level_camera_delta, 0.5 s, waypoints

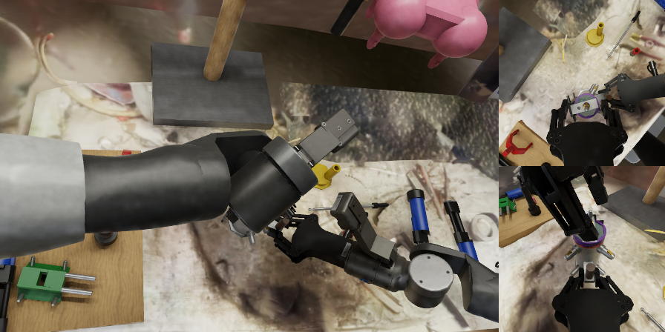R 237 648 233, -74 50 44, 50 -1 86, 18. L 198 558 263, 31 87 39, 68 8 -73, 61. Camera 707, 25 85 46, 96 -28 0

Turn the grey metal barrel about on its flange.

R500500501500500500482 L499504496510450485501
